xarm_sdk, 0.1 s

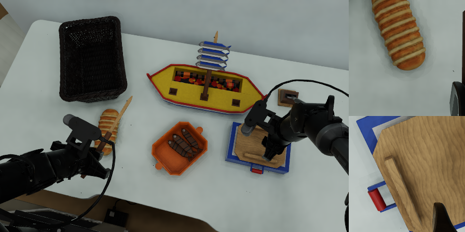R 379 -225 109, 8 -2 -100, 93 -36 9, 33. L 226 209 161, 42 -11 -90, -25 -97 1, 14. Camera 116 -16 823, 36 8 -93, 23 -97 0
right.set_servo_cartesian([379.1, -225.2, 108.9, 175.1, -0.4, 68.8])
right.set_gripper_position(280)
left.set_servo_cartesian([225.6, 209.1, 161.3, 179.6, -25.7, -14.3])
left.set_gripper_position(115)

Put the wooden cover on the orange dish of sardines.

right.set_servo_cartesian([360.4, -219.5, 97.5, 177.2, 1.8, 78.1])
right.set_gripper_position(293)
left.set_servo_cartesian([225.7, 209.0, 161.3, 179.7, -25.7, -14.4])
left.set_gripper_position(0)
